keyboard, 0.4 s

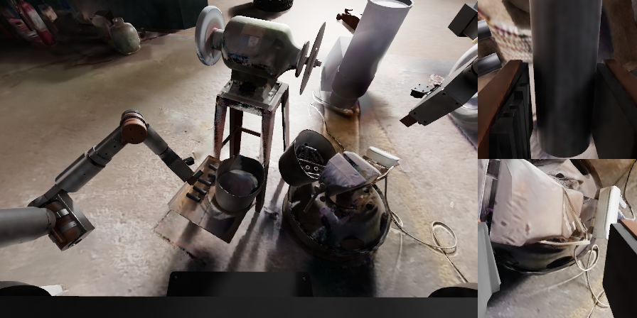R 443 363 400, 1 95 31, 77 -20 61, 39. L -178 647 384, 39 91 -11, 60 -35 -72, 21. Base. Camera 856, 0 81 59, 100 1 0

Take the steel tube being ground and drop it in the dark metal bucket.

R> x1 L> d6 r60 s12 i8 e24 l9 x5
